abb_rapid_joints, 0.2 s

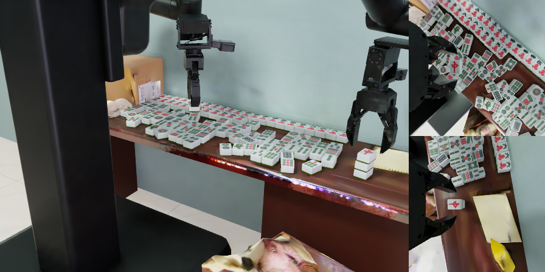R joints -73 -83 100 -77 -100 58 -4, 281 -584 76, 1 0 -100, -17 -98 0, 44. L joints -71 14 -98 -94 141 52 72, 267 -39 107, -1 1 -100, -74 -67 0, 45. Camera -800 -779 534, 77 50 -39, 55 -84 0
T_ROB_R: MoveAbsJ [-73.3,-83.4,100.0,-76.8,-100.4,57.8,-3.5], vmax, fine, tool0;
T_ROB_R: g_MoveTo 44.2;
T_ROB_L: MoveAbsJ [-71.3,13.8,-98.0,-94.4,141.5,51.8,72.2], vmax, fine, tool0;
T_ROB_L: g_MoveTo 44.7;

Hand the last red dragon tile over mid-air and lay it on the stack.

T_ROB_R: MoveAbsJ [-73.1,-83.3,100.1,-76.7,-100.5,57.9,-3.6], vmax, fine, tool0;
T_ROB_R: g_MoveTo 46.0;
T_ROB_L: MoveAbsJ [-71.4,13.7,-98.0,-94.3,141.6,51.6,72.4], vmax, fine, tool0;
T_ROB_L: g_MoveTo 32.2;
